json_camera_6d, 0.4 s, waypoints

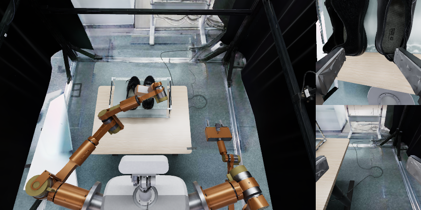R 401 119 1261, -1 -72 70, 100 -2 0, 84. L -86 -62 1151, -30 14 94, 95 14 28, 50. Camera 1414, 1 -38 -92
{"right": {"position": [0.401, 0.119, 1.261], "rotation": [-0.012, -0.698, -0.716, 1.000, -0.016, -0.001], "gripper": 0.084}, "left": {"position": [-0.086, -0.062, 1.151], "rotation": [0.095, -0.980, 0.174, 0.950, 0.141, 0.278], "gripper": 0.050}}

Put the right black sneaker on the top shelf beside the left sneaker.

{"right": {"position": [0.402, 0.117, 1.261], "rotation": [-0.012, -0.698, -0.716, 1.000, -0.016, -0.001], "gripper": 0.084}, "left": {"position": [-0.118, -0.032, 1.111], "rotation": [0.092, -0.992, 0.083, 0.953, 0.112, 0.282], "gripper": 0.065}}
